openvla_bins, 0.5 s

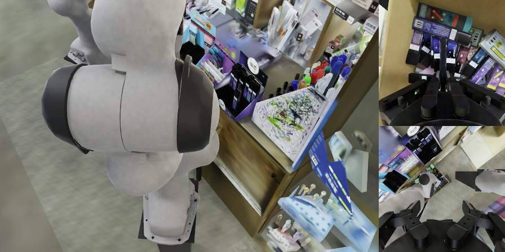R -24 -286 815, 1 61 80, -8 79 -60, 85. L -23 27 1380, -7 65 76, -78 -51 36, 11. Camera 925, 0 -58 -81

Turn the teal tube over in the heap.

128 128 128 128 128 128 255 124 131 123 128 128 128 1
